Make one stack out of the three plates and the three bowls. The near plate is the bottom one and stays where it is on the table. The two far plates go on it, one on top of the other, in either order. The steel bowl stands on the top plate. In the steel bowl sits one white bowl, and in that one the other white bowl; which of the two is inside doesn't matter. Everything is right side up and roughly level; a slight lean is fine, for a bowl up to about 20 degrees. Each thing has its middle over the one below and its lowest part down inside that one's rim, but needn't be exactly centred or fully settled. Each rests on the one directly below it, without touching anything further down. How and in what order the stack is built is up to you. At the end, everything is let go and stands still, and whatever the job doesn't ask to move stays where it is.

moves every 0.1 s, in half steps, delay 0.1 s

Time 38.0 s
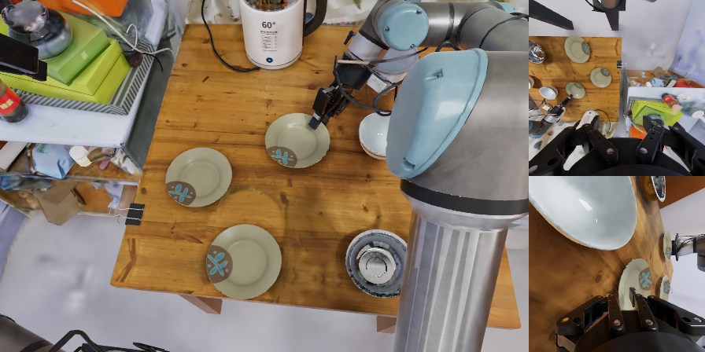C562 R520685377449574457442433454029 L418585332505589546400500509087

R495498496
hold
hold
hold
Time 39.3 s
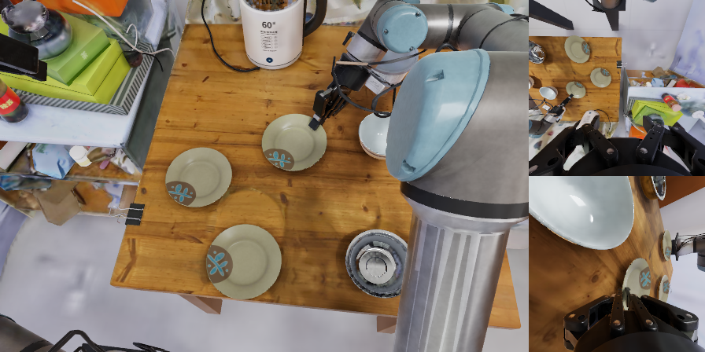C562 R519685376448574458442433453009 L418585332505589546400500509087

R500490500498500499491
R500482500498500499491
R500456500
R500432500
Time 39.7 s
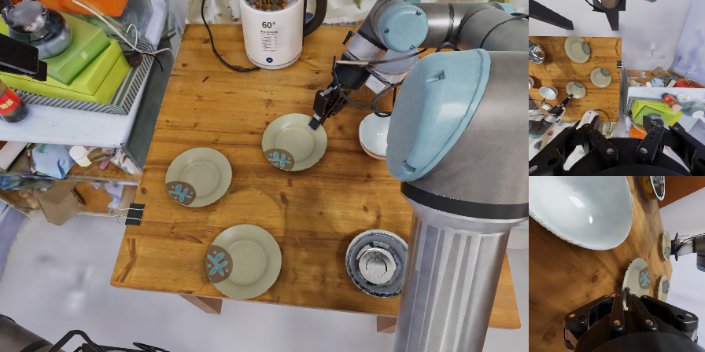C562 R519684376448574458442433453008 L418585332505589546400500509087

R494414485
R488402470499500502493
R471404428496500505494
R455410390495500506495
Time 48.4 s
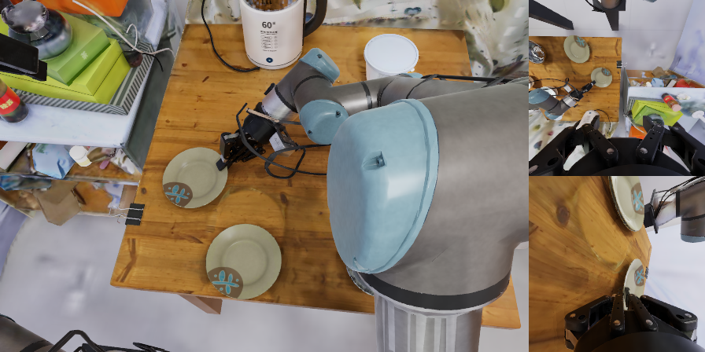C562 R464684351430564468441423474007 L418585332505589546400500509087

R511422480500498500493
R523412462499494502494
R546414421499488504495
R567420385496482505495
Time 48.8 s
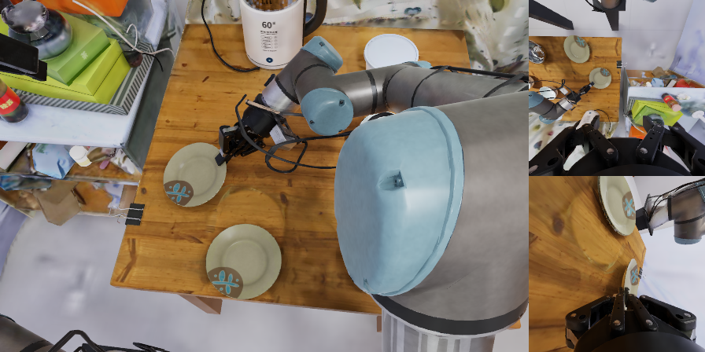C562 R465675349430564467442423474004 L418585332505589546400500509087

R584434354497476507495
R596446333497470507495
R598464327497470507495
R597478329497470507495
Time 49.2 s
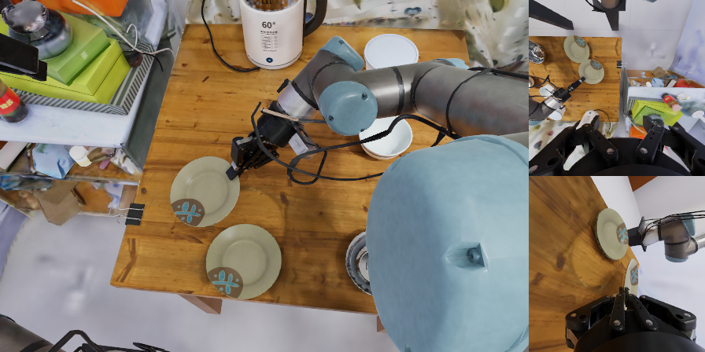C562 R475667333432562460446421470004 L418585332505589546400500509087

R588498343495474506495
R583512356495478506495
R563536387496482505495
R548554415497488503495
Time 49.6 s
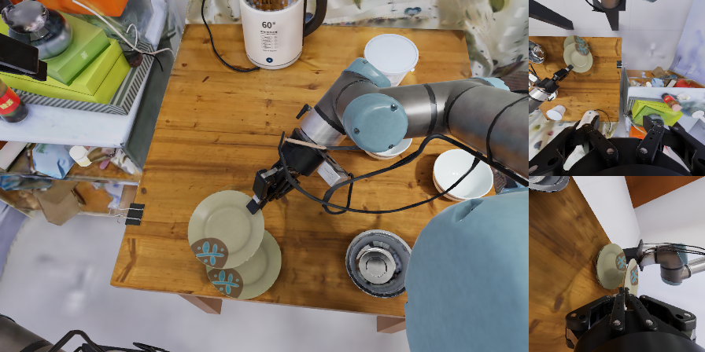C562 R486666315435559452452419465004 L418585332505589546400500509087

R528562446499492502495
R517566470
R508556483
R505546491
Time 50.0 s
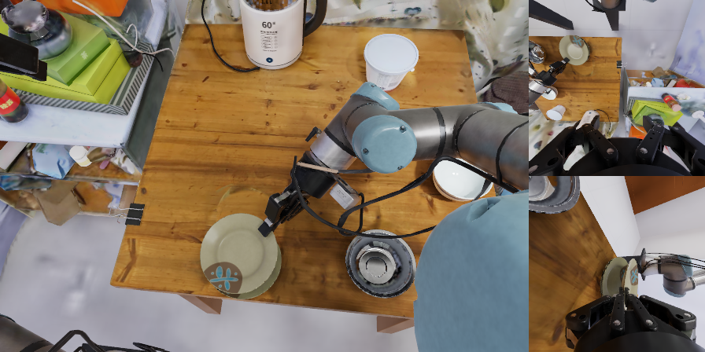C562 R490672307437558449454419464004 L418585332505589546400500509087

R502532494
R501520496
R500512497
R500508497
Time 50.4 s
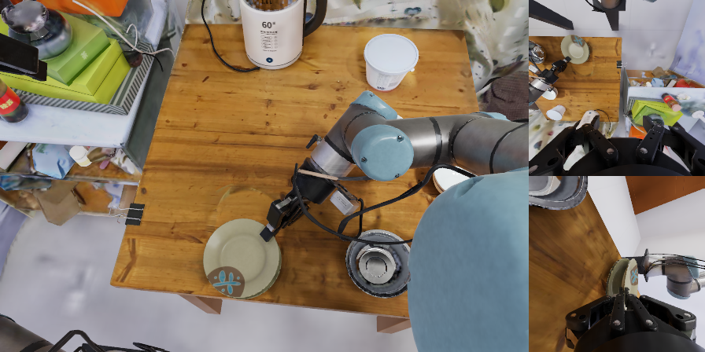C562 R491676306437558449454419464004 L418585332505589546400500509087

R501504498
R500504500
R500502500
hold
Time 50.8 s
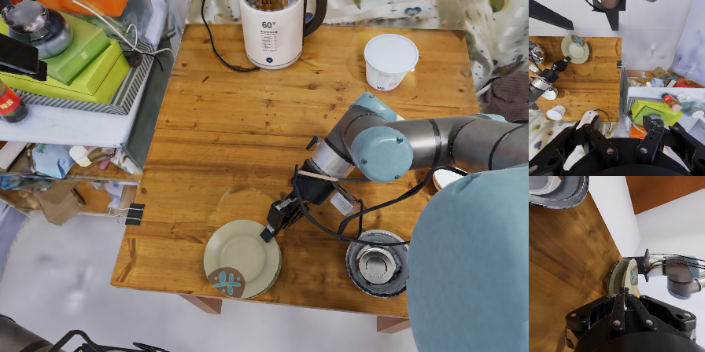C562 R491677306437558449454419464004 L418585332505589546400500509087

hold
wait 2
R498498499500500500514
R498498496500500500511
R500498497503500497511
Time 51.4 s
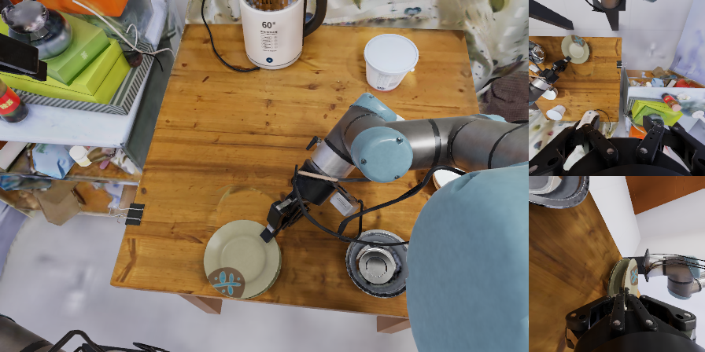C562 R491677306437558448454419464004 L418585332505589546400500509087

R503500500505500494511
R508500506510500488506
R512500510514500483500
R525496520515500481500
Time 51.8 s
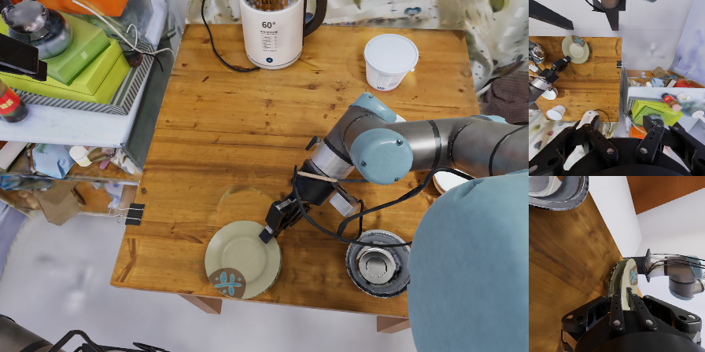C562 R491677306439561450452420462016 L418585332505589546400500509087

R534492528517500483500
R565476531515496484500
R592460533514494486500
R637448531518488484500
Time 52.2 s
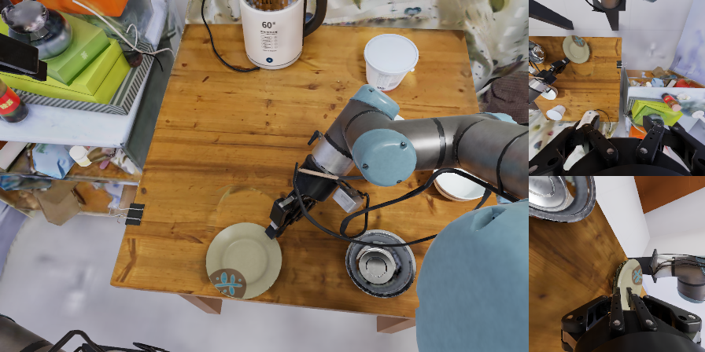C562 R495676309443568453447427457016 L418585332505589546400500509087

R672442526522482479500
R700446517529476474500
R719452509531470471500
R729464500534468468500
